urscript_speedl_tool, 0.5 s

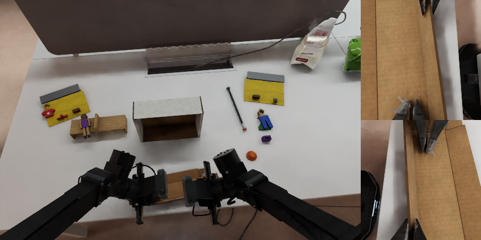R 30 718 155, -68 73 -2, -7 -4 100, 6. L -75 731 160, 60 80 3, 9 -3 -100, 5. Camera 748, 0 86 51, 100 0 0

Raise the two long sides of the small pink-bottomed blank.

speedl(in_tool([0.001, 0.007, 0.001, 0.15, 0.01, 0.14]), a=5) # right
rq_move(255) # right
speedl(in_tool([0.024, -0.014, -0.017, -0.09, -0.07, -0.06]), a=5) # left
rq_move(178) # left
